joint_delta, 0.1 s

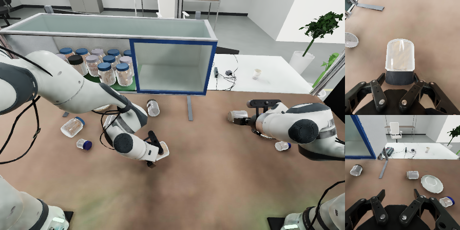R joints 20 -31 7 -164 -86 163 104, 405 -329 260, 75 -1 -66, 3 -100 4, 88. L joints -29 20 -17 -139 100 164 -80, 330 140 36, 41 -16 -90, -81 -51 -28, 87. Camera -144 34 822, 71 -1 -71, 2 -100 3

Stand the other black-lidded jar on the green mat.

L497516499512509494492501
